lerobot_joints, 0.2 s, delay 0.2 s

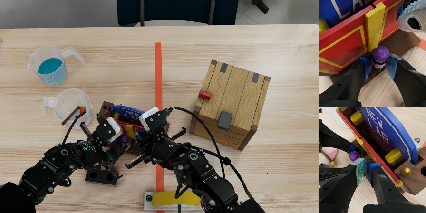R joints 4 10 -38 81 21 3 -24, 287 54 93, 56 59 -58, 59 -78 -22, 0. L joints -14 -38 51 69 -25 -23 -1, 286 88 50, 46 -63 -62, -80 -60 1, 18. Camera 1 2 865, 43 0 -90, 0 -100 0
{"right_j1.pos": 3.5, "right_j2.pos": 9.6, "right_j3.pos": -38.3, "right_j4.pos": 80.9, "right_j5.pos": 21.3, "right_j6.pos": 3.2, "right_j7.pos": -23.7, "right_grip.pos": 0, "left_j1.pos": -14.2, "left_j2.pos": -38.1, "left_j3.pos": 51.3, "left_j4.pos": 68.8, "left_j5.pos": -25.3, "left_j6.pos": -22.7, "left_j7.pos": -0.6, "left_grip.pos": 20}

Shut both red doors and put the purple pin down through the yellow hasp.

{"right_j1.pos": 3.5, "right_j2.pos": 9.6, "right_j3.pos": -38.3, "right_j4.pos": 80.9, "right_j5.pos": 21.3, "right_j6.pos": 3.2, "right_j7.pos": -23.7, "right_grip.pos": 0, "left_j1.pos": -14.2, "left_j2.pos": -38.1, "left_j3.pos": 51.3, "left_j4.pos": 68.8, "left_j5.pos": -25.3, "left_j6.pos": -22.7, "left_j7.pos": -0.6, "left_grip.pos": 36}
